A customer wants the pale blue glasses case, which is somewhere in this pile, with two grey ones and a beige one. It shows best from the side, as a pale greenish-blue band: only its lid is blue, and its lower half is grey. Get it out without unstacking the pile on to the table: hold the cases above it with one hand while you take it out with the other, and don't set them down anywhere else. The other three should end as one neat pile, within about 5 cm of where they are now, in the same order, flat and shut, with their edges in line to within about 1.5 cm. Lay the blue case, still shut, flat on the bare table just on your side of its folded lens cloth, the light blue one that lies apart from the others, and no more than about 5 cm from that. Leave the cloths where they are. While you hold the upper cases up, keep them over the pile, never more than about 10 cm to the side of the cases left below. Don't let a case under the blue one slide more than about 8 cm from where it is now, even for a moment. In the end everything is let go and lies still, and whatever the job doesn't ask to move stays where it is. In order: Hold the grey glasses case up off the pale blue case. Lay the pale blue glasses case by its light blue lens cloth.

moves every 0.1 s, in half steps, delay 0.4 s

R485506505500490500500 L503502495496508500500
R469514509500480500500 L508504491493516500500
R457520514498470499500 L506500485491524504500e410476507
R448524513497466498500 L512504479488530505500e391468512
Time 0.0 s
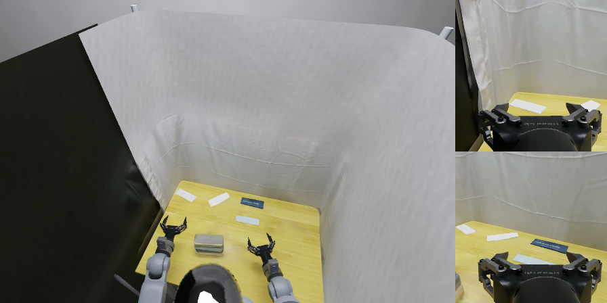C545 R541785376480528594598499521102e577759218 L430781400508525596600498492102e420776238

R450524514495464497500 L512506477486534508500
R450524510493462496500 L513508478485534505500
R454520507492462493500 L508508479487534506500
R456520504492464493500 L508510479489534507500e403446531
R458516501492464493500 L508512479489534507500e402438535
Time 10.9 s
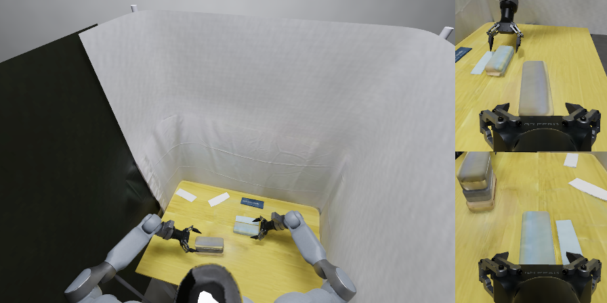C545 R535817395427567515520501598102e609747299 L466800369581559495494499400100e367734294

R491498499 L486492504
R499504497
R499504497
R501504498
R501504498
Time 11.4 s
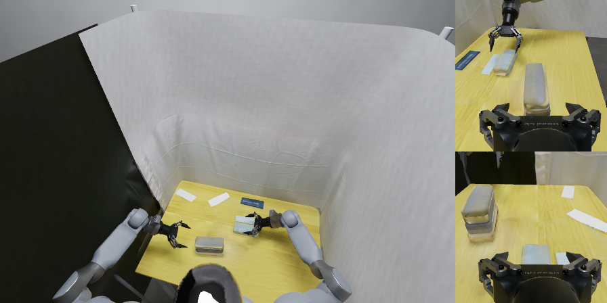C545 R523807398417554517520501598102e607750299 L453790370581559496495500400101e362728290

R501504498
hold
hold
hold
hold
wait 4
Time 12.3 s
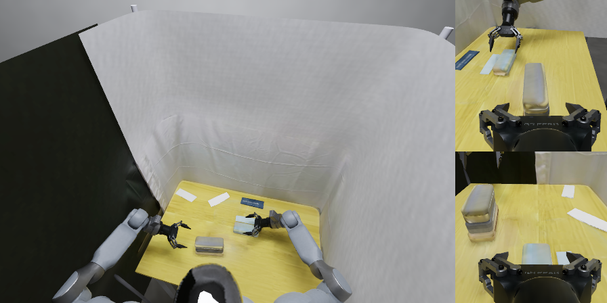C545 R523807397418554516520501598102e607750299 L453790370581559495494500400101e362728290

hold
hold
hold
hold
hold
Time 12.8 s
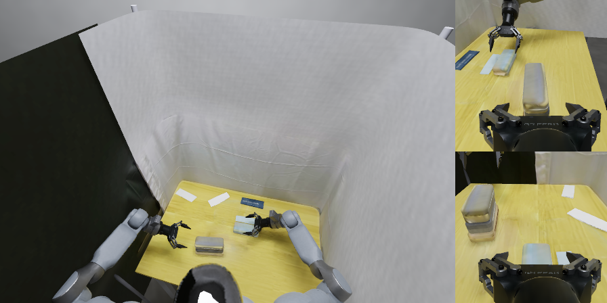C545 R523807397418554516520501598102e607750299 L453790370581559495494500400101e362728290

hold
hold
hold
hold
hold
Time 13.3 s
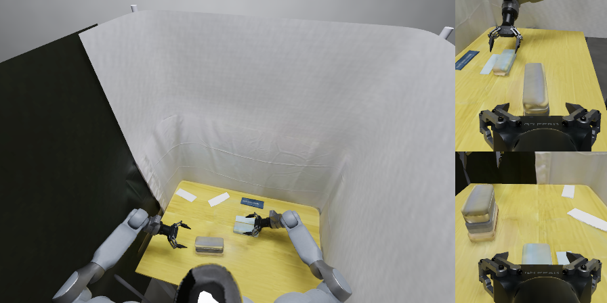C545 R523807397418554516520501598102e607750299 L453790370581559495494500400101e362728290

done
